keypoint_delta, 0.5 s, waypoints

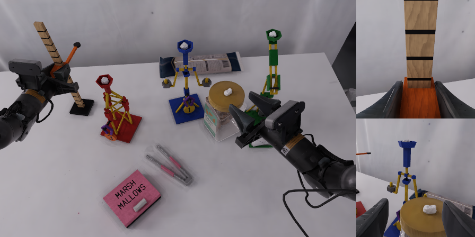R 127 497 388, -59 2 81, 81 0 59, 54. L -342 525 545, 17 17 97, 99 0 -17, 28. Camera 707, -3 82 58, 100 4 0

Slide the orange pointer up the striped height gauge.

R500500500496500497503500503 L500413499496495501507495500
